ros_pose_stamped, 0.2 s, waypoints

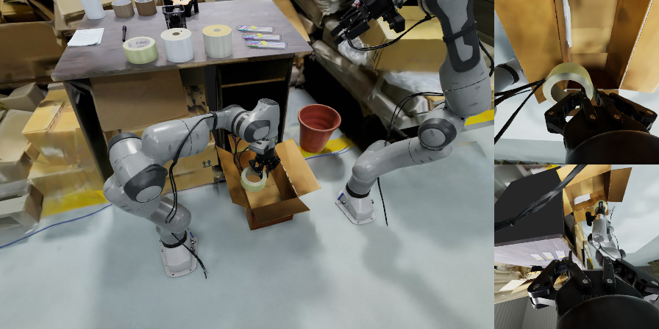R 175 -228 837, 22 67 -71, -95 31 -1, 58. L 57 33 331, -19 6 -98, -4 -100 -6, 21. Camera -572 286 1195, 62 -18 -76, -27 -96 0
right_pose: {position: {x: 0.1754, y: -0.2278, z: 0.8367}, orientation: {x: -0.543, y: 0.748, z: 0.221, w: 0.310}}
right_gripper: {position: 0.0577}
left_pose: {position: {x: 0.0566, y: 0.0331, z: 0.3307}, orientation: {x: -0.995, y: 0.016, z: 0.097, w: 0.029}}
left_gripper: {position: 0.0214}

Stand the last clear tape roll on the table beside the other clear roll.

right_pose: {position: {x: 0.1746, y: -0.2283, z: 0.8370}, orientation: {x: -0.542, y: 0.749, z: 0.222, w: 0.309}}
right_gripper: {position: 0.0581}
left_pose: {position: {x: 0.0675, y: 0.0716, z: 0.3807}, orientation: {x: -0.994, y: -0.081, z: 0.066, w: 0.029}}
left_gripper: {position: 0.0003}
